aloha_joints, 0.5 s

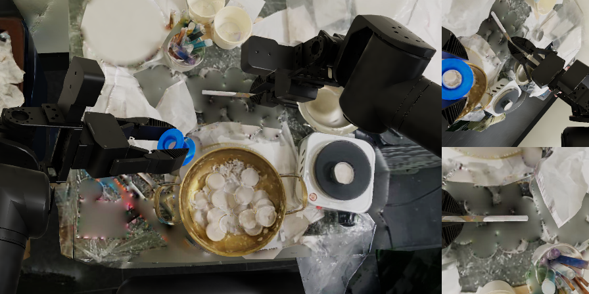R joints -39 -14 69 -61 9 35 48, 427 -35 29, 2 29 -96, 100 -6 1, 7. L joints 8 25 -6 -91 9 28 -71, 310 130 137, 9 -89 -44, -77 -34 54, 47. Camera 160 190 877, 19 -17 -97, -3 -99 17
[0.135, 0.444, -0.111, -1.596, 0.149, 0.495, -1.233, 0.50, -0.676, -0.240, 1.206, -1.068, 0.166, 0.607, 0.834, 0.07]

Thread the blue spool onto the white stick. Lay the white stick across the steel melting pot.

[0.026, 0.298, -0.055, -1.353, 0.303, 0.486, -1.308, 0.02, -0.691, -0.413, 1.194, -1.452, 0.169, 0.822, 0.957, 0.00]
